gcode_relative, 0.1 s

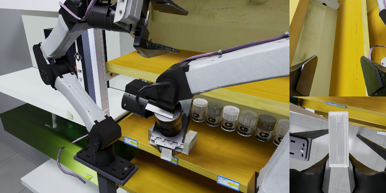R 44 29 118, 58 19 -79, 22 -97 -8, 29. L 72 34 427, 28 -96 -8, -44 -5 -90, 84. Camera -388 -174 499, 76 49 -43, 54 -84 0

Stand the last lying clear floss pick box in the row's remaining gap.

T1 G91 G1 X2.6 Y6.2 Z-9.3 A-0.9 B-1.1 C-1.5 S18.4
T2 G91 G1 X0.1 Y0.3 Z0.1 A0.0 B0.0 C0.0 S84.1
